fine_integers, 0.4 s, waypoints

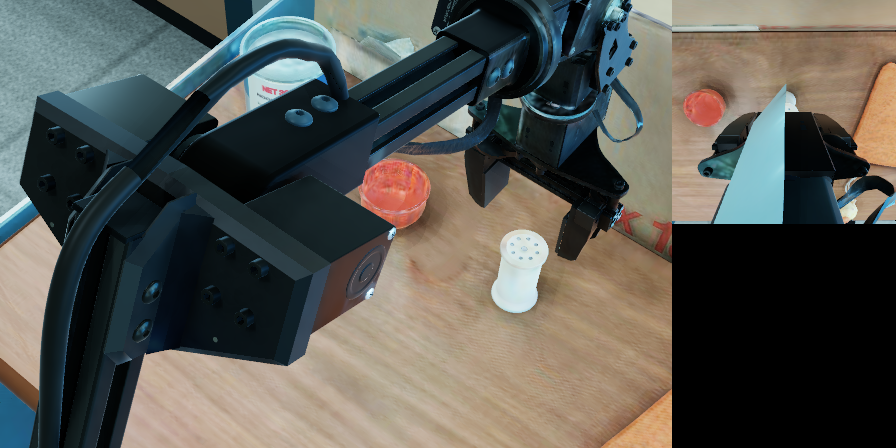R 394 14 87, 2 0 -100, 0 -100 0, 49. Camera 9 -161 596, 47 40 -79, 64 -76 0
39437,1437,8680,-31411,25,-305,4903

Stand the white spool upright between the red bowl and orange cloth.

39274,1429,8772,-31397,-54,-376,4926
